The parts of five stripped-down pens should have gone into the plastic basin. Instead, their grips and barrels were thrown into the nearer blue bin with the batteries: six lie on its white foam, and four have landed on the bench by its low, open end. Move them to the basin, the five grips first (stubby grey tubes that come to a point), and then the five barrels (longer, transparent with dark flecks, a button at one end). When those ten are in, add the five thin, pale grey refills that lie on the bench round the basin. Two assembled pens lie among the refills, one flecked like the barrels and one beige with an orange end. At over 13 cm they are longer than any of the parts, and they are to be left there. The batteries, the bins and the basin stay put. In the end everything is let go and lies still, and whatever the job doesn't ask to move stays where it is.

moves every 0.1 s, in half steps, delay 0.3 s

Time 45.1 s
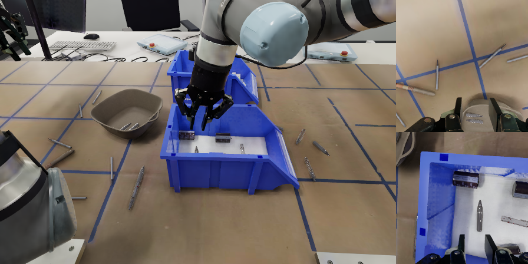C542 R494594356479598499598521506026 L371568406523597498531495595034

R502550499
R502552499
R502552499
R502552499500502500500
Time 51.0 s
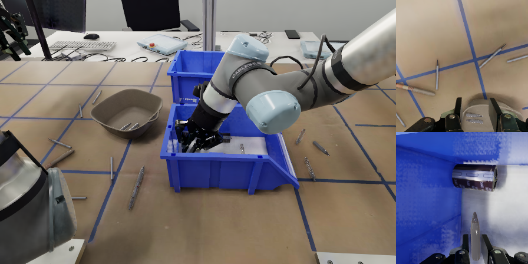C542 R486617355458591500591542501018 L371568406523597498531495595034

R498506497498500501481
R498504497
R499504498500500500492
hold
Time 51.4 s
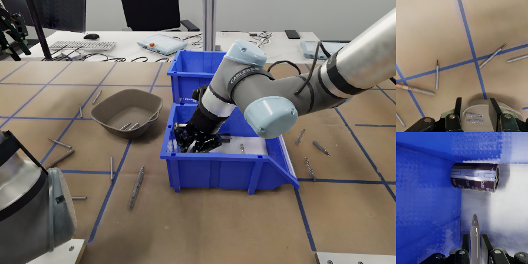C542 R486619355458591500591542501013 L371568406523597498531495595034

hold
hold
hold
hold
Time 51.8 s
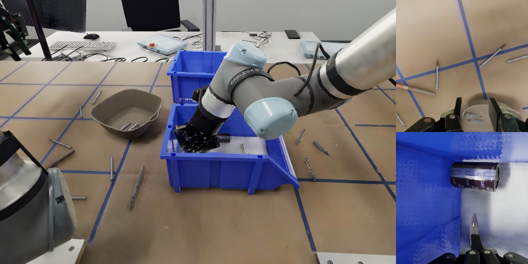C542 R485619354457590500590543501000 L371568406523597498531495595034

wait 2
R502486499
R502474499
R502462499
R503454500
R502450503
R502448503
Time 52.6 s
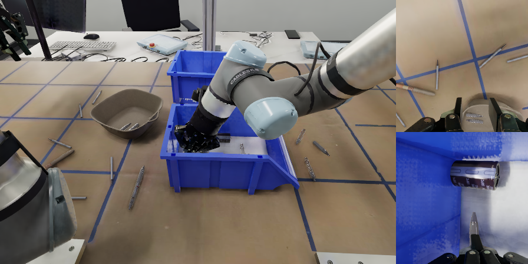C542 R486618354458591500591542501000 L371568406523597498531495595034

R502448503
R504446505
R504446505
R504446505
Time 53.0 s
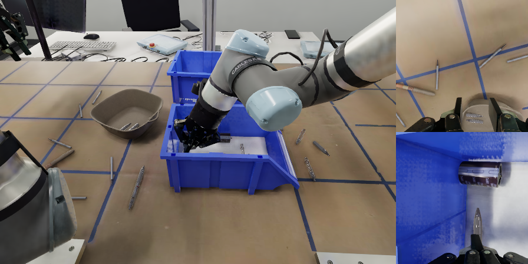C542 R486613354458591499591542501000 L371568406523597498531495595034

R504446505
R502446503
R502446503
R504446502
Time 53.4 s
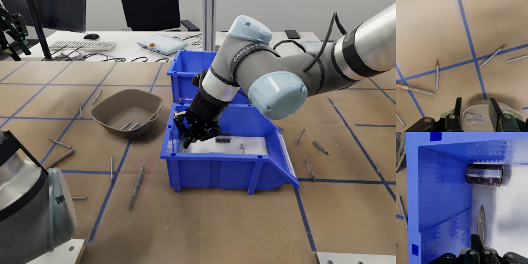C542 R486607354458591499591542501000 L371568406523597498531495595034

R504446502
R505446504
R502450503
R502462503
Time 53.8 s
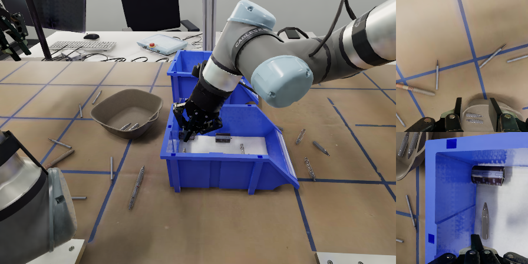C542 R486601354458591499591542501000 L371568406523597498531495595034

R502474503
R501484504
R501490504
R501492504
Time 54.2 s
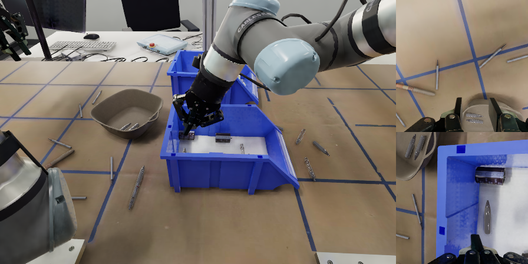C542 R487596354458591499591542501000 L371568406523597498531495595034

R500494503
R500496503
hold
hold
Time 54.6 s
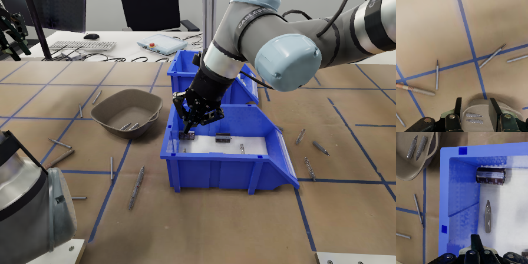C542 R487595354458591499591542501000 L371568406523597498531495595034

hold
hold
R500512500500500503518
R500524500498500504518
R499534498499500506518
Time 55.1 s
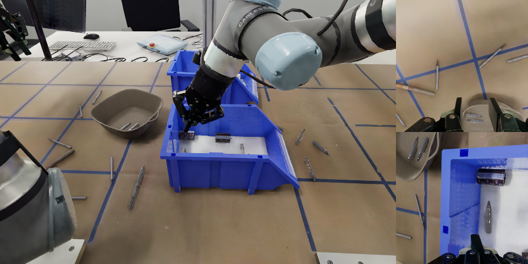C542 R487594354458591500591542501000 L371568406523597498531495595034

R500544497497500507518
R499548496500500507508
R499550496500502507500
R499550496500502507500
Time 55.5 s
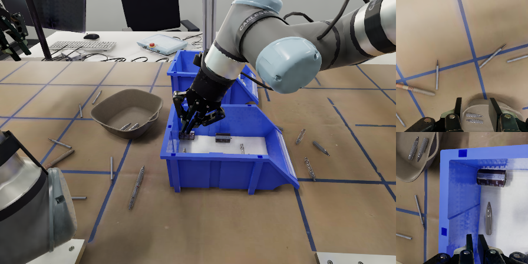C542 R487596355456590500590544501014 L371568406523597498531495595034

R500550497499502506500
R500550497499500506500
R500552497
R500552497499500506500
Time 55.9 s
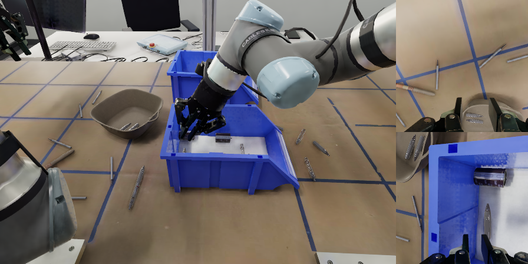C542 R487601354453588500588547501018 L371568406523597498531495595034

R500552497
R500552497
R500552497
R498550497
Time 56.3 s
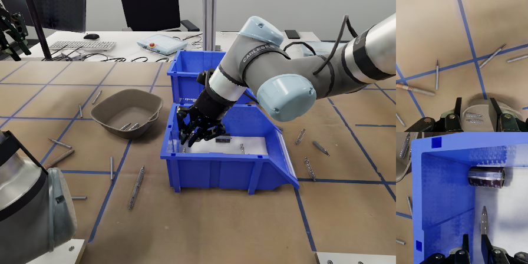C542 R486607354451587500587549501018 L371568406523597498531495595034

R498550497
R492548496
R486548495
R486536495
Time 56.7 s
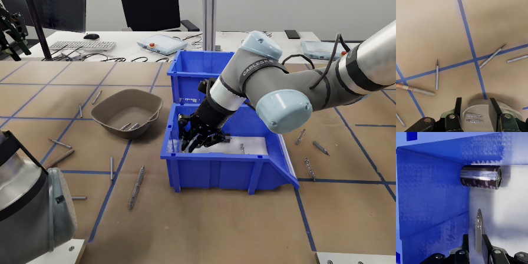C542 R486613355450587500587550501018 L371568406523597498531495595034

R489526495
R494516495498500501482
R498510497498500501482
R498506497498500501481
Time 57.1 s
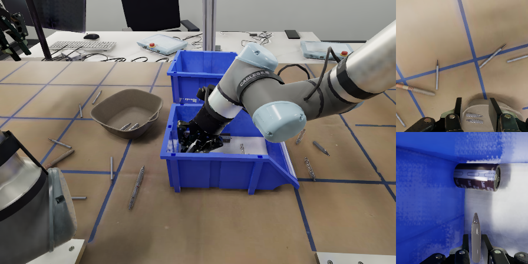C542 R485617355450587500587550500018 L371568406523597498531495595034

R499506496
R500504497500500500492
R500502497500500500492
R500500500500500500492
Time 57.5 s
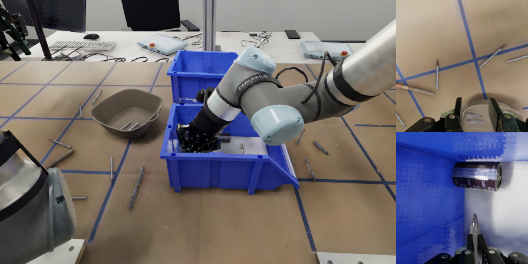C542 R485619354450587500587550500008 L371568406523597498531495595034

hold
hold
hold
hold
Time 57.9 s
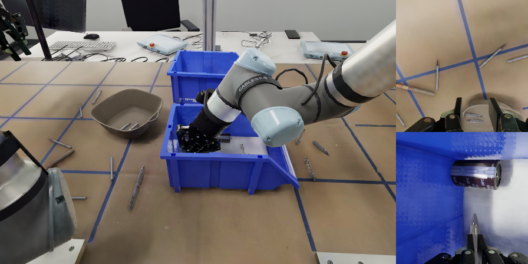C542 R485619354450586500586550500008 L371568406523597498531495595034

R501486502
R501474502
R503462500
R504454502
R504452502
R504450502
R504448502
